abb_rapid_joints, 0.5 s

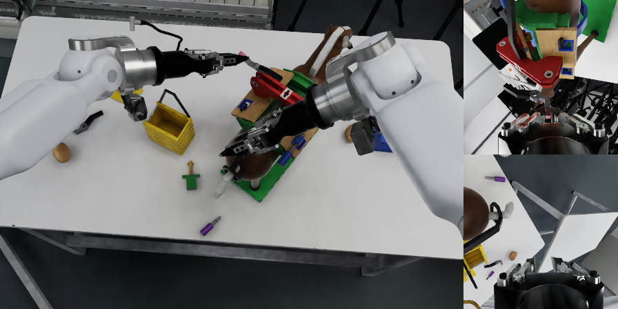R joints 80 67 -131 81 -56 30 72, 472 -24 334, -17 78 -60, -73 30 61, 26. L joints -59 -65 111 -73 27 -20 -34, 674 -45 310, 35 -87 -35, 57 50 -66, 8. Camera 184 -41 1081, 35 1 -94, 4 -100 0
T_ROB_R: MoveAbsJ [80.3,67.0,-131.3,81.3,-55.8,29.7,72.3], vmax, fine, tool0;
T_ROB_R: g_MoveTo 26.0;
T_ROB_L: MoveAbsJ [-59.0,-64.5,110.5,-72.8,27.5,-19.9,-34.4], vmax, fine, tool0;
T_ROB_L: g_MoveTo 7.9;

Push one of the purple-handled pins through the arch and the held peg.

T_ROB_R: g_MoveTo 27.3;
T_ROB_L: MoveAbsJ [-59.0,-65.3,111.9,-72.8,26.9,-19.1,-35.3], vmax, fine, tool0;
T_ROB_L: g_MoveTo 0.0;
